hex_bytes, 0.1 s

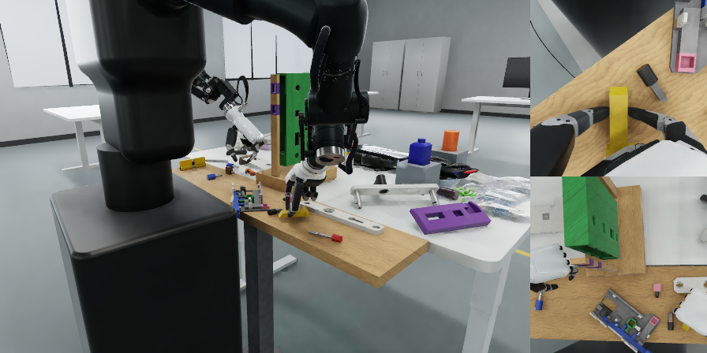R 51 328 751, -25 97 -2, -11 -1 99, 17, tips -3 117 203, -4 155 208, -13 120 143, -34 125 145, -52 130 146. L -78 273 1042, -21 94 -26, 93 10 -36, 32, tips 11 109 207, 12 161 211, 20 120 144, 41 126 145, 59 131 145. Camera 348, 0 30 95, 100 1 0

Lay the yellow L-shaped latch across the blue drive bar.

800800800800800800FFF8008008008008008008008008008008008008008008008A68008027A77EF77AA3E800800800800800800800800800800800800800800800
